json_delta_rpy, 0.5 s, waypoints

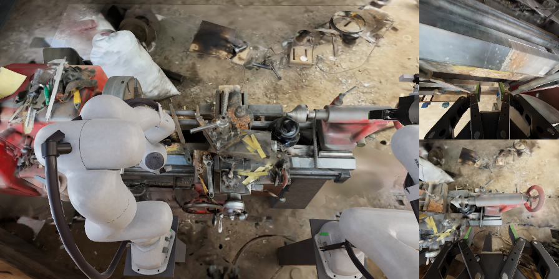R 353 -436 404, 51 -1 -86, 1 -100 2, 88. L 408 413 41, 58 21 -79, -34 94 0, 49. Camera -117 126 1129, 45 3 -89, 3 -100 -2

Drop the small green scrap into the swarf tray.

{"left": {"position": {"x": 6.2, "y": 3.8, "z": -11.6}, "rotation": {"roll": -0.6, "pitch": 0.0, "yaw": 0.2}, "grip": 0.55}}
